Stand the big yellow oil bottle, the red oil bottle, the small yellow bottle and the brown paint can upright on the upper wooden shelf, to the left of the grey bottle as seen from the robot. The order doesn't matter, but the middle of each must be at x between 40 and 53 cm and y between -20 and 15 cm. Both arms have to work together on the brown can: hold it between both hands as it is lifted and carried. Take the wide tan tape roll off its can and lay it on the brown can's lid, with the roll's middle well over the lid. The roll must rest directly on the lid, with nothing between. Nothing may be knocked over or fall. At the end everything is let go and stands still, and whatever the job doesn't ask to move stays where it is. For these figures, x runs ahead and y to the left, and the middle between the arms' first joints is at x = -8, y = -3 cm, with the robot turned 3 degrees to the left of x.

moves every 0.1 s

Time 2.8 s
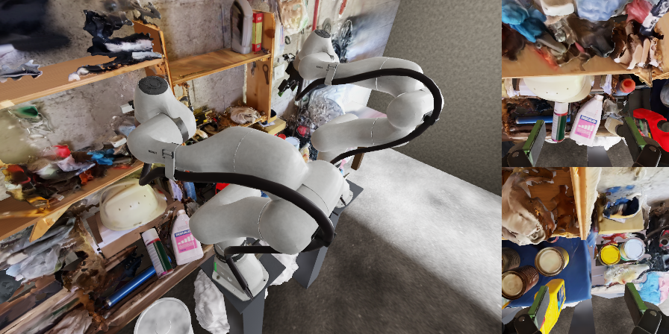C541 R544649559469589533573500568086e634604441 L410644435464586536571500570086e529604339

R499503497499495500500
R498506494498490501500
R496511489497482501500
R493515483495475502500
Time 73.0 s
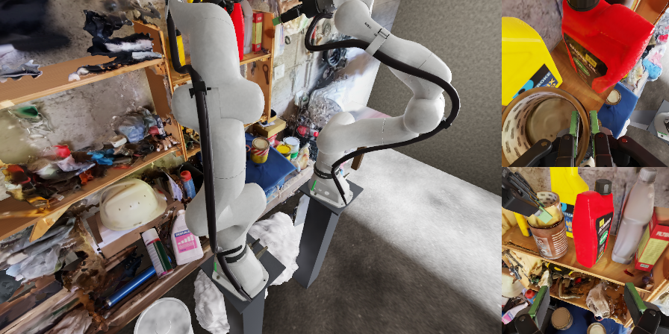C541 R523560530417542537541500591085e650611450 L470565530507584554599502485016e481577396

L499498499499500500519
L502495501500501499510
L505491502
L507489503
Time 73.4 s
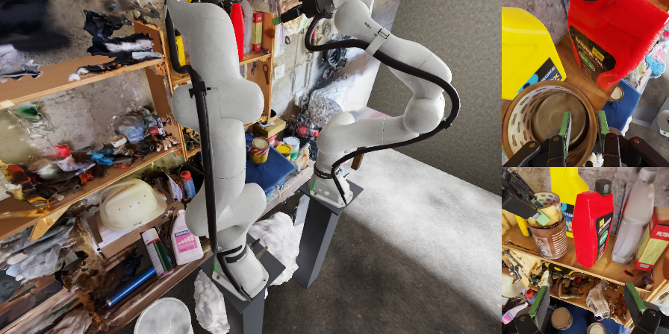C541 R523560530417542537541500591085e650611450 L468567529506585553599502485030e481577396

L508484502504501498500
L508478501507501497500
L508466499514502496500
L508455496519502495500
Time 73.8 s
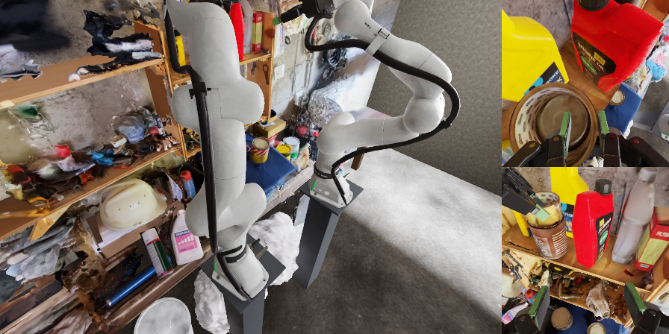C541 R523560530417542537541500591085e650611450 L468563529506581558599503485030e482577394

L507454479521502494515
L505457462521501494515
L503465444519501495536
L502472433518501495525
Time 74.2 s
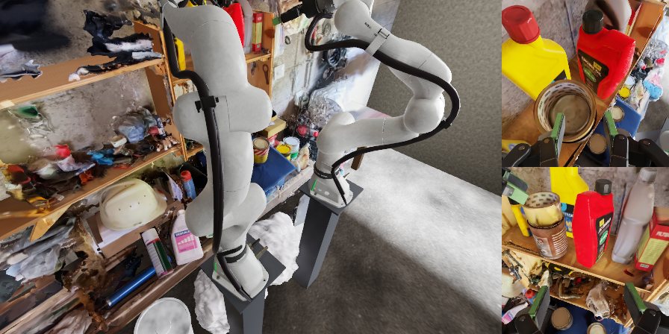C541 R523560530417542537541500591085e650611450 L466551520509569572599503485051e487576380

L504480436515501495535
L506485443513501495523
L509489459511501496519
L511489473509502496507
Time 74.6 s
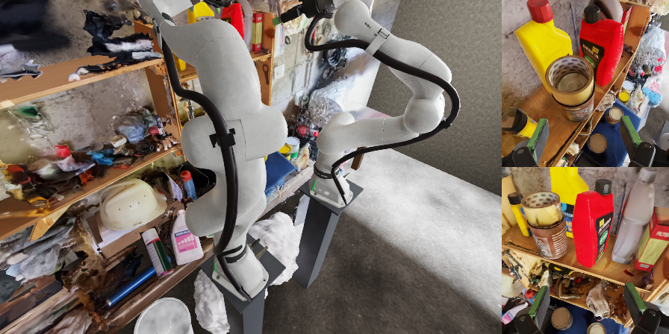C541 R523560530417542537541500591085e650611450 L463548502509562578599503486083e494579363

L513490488507502496506
L514490498506503496500
L514489504505503497500
L514488506505503497500
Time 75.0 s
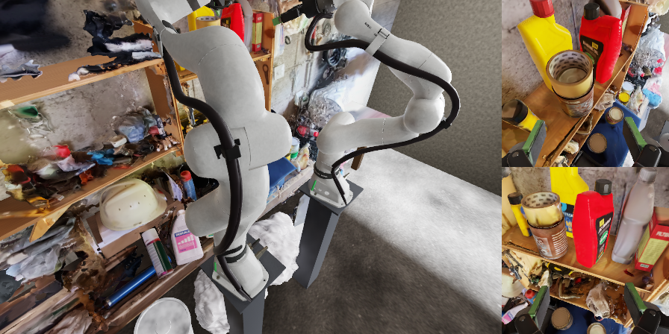C541 R523560530417542537541500591085e650611450 L463549499509561579599503486086e495580359

L515487505505503497500
L515486505505503497500
L513488503503502497500
L510491502
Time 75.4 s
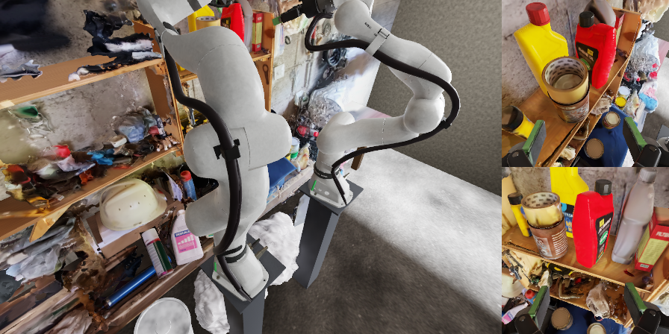C541 R523560530417542537541500591085e650611450 L465547500512558581599501484086e495580358

L506494501
L503495501
L501497501
L500499501
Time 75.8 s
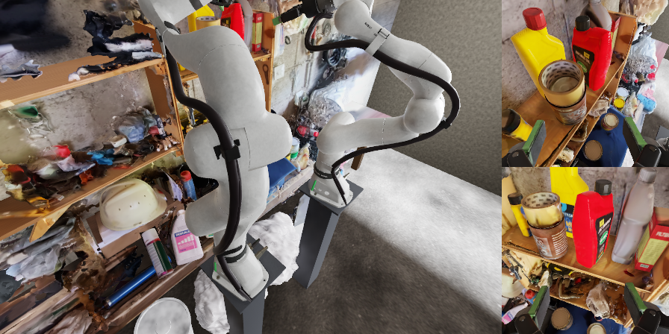C541 R523560530417542537541500591085e650611450 L467545500513557581599501484086e495580358

hold
L499500502
L499500502
L499500502
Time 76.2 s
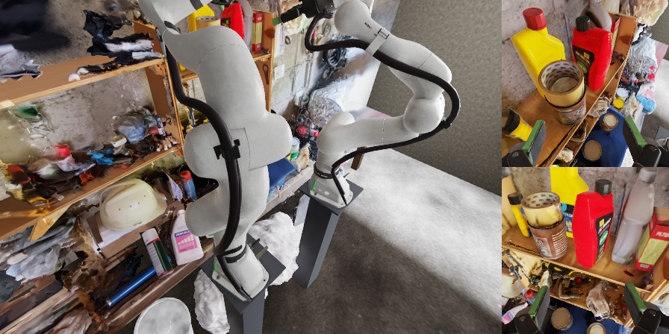C541 R523560530417542537541500591085e650611450 L467545500513557581599501484086e495580358

L498501502
L498501502
L498501501
hold
